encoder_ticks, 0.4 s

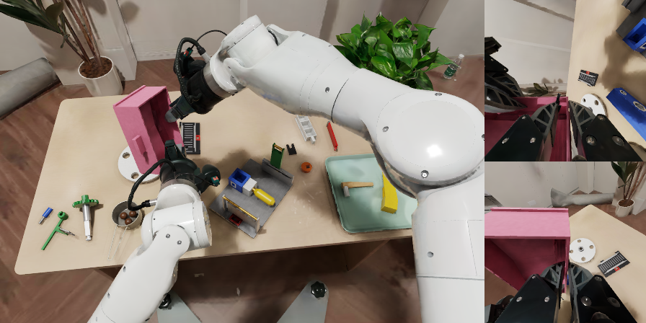R joints 14 -83 -27 -52 108 38 35, 540 149 283, 6 72 -69, 86 -39 -34, 3. L joints 82 -69 -60 -124 89 45 -61, 495 143 219, 90 11 -42, -41 -13 -90, 14. Camera 83 16 816, 53 -2 -85, -5 -100 0
2205,1100,1739,1456,3275,2485,2451,3,2977,1264,1361,637,3063,2559,1356,14

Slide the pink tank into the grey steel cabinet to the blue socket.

2207,1099,1740,1458,3275,2485,2452,0,2997,1277,1372,580,3107,2575,1304,15
